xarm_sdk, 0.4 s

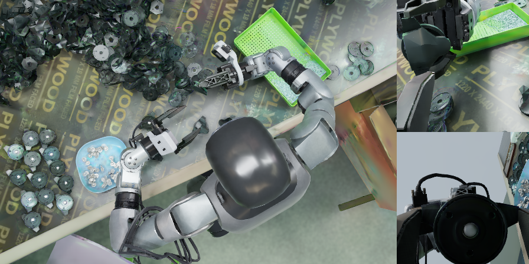R 245 -20 142, 16 97 19, 17 16 -97, 60. L 185 43 142, 7 -99 -13, -96 -4 -27, 62. Camera 83 85 1195, 6 -4 -100, -51 -86 1
right.set_servo_cartesian([244.8, -19.9, 142.5, -79.0, -8.1, -11.0])
right.set_gripper_position(623)
left.set_servo_cartesian([184.9, 43.1, 142.4, -115.3, -72.5, -151.5])
left.set_gripper_position(643)

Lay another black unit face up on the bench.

right.set_servo_cartesian([286.9, -68.5, 119.6, -108.4, -23.0, -3.1])
right.set_gripper_position(506)
left.set_servo_cartesian([156.6, -1.0, 103.6, -157.0, -48.4, -132.3])
left.set_gripper_position(782)
